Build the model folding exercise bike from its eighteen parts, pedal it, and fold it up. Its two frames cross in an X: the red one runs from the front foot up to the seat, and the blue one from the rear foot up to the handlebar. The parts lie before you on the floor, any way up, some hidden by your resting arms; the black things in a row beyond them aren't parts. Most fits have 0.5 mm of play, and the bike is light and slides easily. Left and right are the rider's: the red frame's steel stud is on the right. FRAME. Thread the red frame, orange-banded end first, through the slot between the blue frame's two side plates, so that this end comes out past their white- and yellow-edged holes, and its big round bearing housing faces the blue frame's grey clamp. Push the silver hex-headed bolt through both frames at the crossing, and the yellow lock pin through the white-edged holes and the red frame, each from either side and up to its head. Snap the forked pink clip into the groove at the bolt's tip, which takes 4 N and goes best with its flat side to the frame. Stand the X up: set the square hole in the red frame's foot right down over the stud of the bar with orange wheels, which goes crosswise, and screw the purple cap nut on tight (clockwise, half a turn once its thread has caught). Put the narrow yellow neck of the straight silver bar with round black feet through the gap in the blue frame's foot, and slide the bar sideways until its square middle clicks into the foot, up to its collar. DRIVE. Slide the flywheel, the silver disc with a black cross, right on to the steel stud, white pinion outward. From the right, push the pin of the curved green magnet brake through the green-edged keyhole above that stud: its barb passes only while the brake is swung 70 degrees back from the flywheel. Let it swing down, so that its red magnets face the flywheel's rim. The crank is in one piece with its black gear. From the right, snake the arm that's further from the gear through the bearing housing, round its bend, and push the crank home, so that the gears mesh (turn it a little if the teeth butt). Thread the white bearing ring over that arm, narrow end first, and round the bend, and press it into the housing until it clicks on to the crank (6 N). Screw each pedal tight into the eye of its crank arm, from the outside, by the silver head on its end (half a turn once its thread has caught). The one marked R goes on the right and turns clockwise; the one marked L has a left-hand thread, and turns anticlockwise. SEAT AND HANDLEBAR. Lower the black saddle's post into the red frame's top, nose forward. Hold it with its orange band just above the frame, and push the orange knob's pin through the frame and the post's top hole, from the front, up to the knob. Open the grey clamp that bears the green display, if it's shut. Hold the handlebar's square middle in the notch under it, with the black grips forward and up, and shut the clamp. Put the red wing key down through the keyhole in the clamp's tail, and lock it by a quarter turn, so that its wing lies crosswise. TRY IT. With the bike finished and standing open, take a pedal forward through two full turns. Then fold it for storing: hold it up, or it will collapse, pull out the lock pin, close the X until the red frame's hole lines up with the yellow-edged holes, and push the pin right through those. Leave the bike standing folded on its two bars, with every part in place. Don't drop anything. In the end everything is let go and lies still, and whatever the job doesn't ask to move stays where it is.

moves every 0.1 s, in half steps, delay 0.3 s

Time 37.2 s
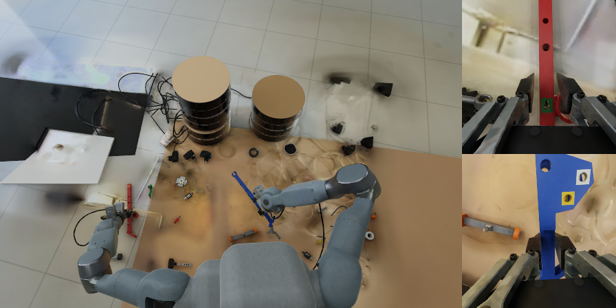C566 R541847320500600500580500560018e608709316 L352880330495587549599497516030e387741248

L501500502500500500483
L501500502500500500483
L502500499500500500483
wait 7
L500466500
L500434500
L499414506
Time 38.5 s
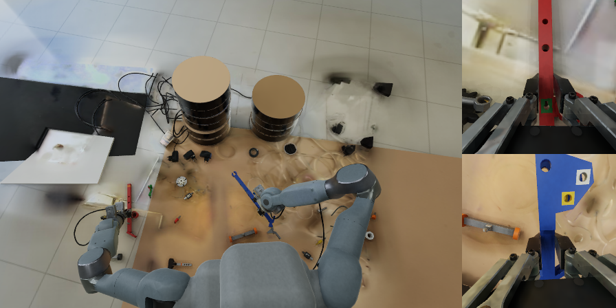C566 R541847320500600500580500560018e608709316 L352879330494587549599497516017e386740247

L506414508
L512418506
L508416507
L505448506
L504480509
